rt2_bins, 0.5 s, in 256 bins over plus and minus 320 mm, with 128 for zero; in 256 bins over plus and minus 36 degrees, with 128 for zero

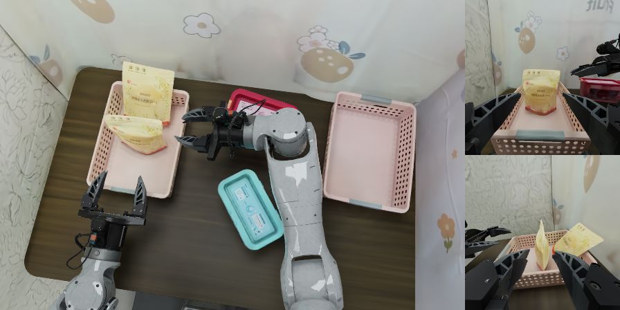R 458 116 153, -3 97 -26, 99 -1 -16, 48. L 316 233 141, 100 4 -5, 4 -100 0, 78. Camera 202 -51 954, 26 5 -96, 19 -98 0

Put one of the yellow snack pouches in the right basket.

0 128 134 127 127 130 136 103 128 128 128 128 128 128 1
